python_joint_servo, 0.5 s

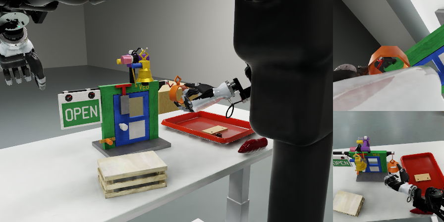R joints 12 -11 43 99 60 -21 15, 418 -29 186, 99 9 4, -2 62 -78, 61, tips -28 94 193, -34 179 213, -42 112 160, -63 117 152, -84 123 145. L joints -47 62 -39 -61 93 -27 -21, 460 410 255, -5 -50 -87, 100 -9 -1, 20, tips 23 122 188, 24 179 198, 32 129 148, 54 134 141, 75 138 136. Camera -334 658 391, 74 -62 -25, -64 -77 0
right.servo_j([0.216, -0.199, 0.751, 1.724, 1.054, -0.367, 0.266])
right.gripper.move(0.061)
right.move_thumb(-0.028, 0.094, 0.193)
right.move_index(-0.034, 0.179, 0.213)
right.move_middle(-0.042, 0.112, 0.160)
right.move_ring(-0.063, 0.117, 0.152)
right.move_little(-0.084, 0.123, 0.145)
left.servo_j([-0.820, 1.080, -0.672, -1.073, 1.622, -0.465, -0.375])
left.gripper.move(0.020)
left.move_thumb(0.023, 0.122, 0.188)
left.move_index(0.024, 0.179, 0.198)
left.move_middle(0.032, 0.129, 0.148)
left.move_ring(0.054, 0.134, 0.141)
left.move_little(0.075, 0.138, 0.136)

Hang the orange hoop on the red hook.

right.servo_j([0.213, -0.094, 0.820, 1.692, 1.171, -0.398, 0.345])
right.gripper.move(0.016)
left.gripper.move(0.025)
left.move_index(0.024, 0.178, 0.198)
